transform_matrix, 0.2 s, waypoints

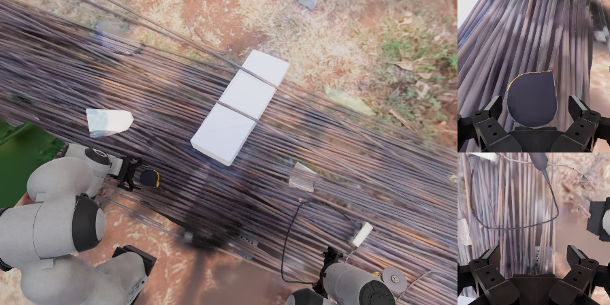R 332 -300 424, 2 -1 -100, -100 -4 -2, 85. L 361 427 151, 15 -60 -79, -98 -22 -2, 85. Camera 334 6 1292, 24 11 -96, 42 -91 0
right matrix: 0.035 -0.999 0.018 0.332 -0.999 -0.036 -0.005 -0.300 0.006 -0.017 -1.000 0.424; gripper: 0.085
left matrix: 0.162 -0.976 0.145 0.361 -0.773 -0.217 -0.596 0.427 0.613 -0.016 -0.790 0.151; gripper: 0.085

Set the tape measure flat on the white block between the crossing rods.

left matrix: 0.183 -0.976 0.117 0.369 -0.772 -0.216 -0.598 0.419 0.609 0.019 -0.793 0.117
